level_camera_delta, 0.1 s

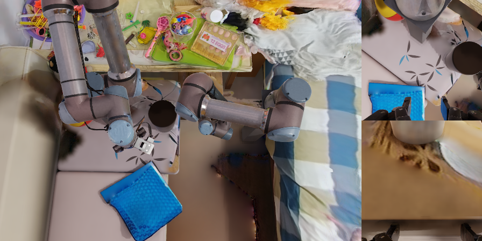R 145 1814 535, 2 85 53, 100 -1 -3, 88. L -200 1182 223, -4 100 8, 82 -1 58, 48. Camera 2004, 0 97 26, 100 0 0

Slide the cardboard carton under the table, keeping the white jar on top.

R500499526503501501500 L500500500500500500501
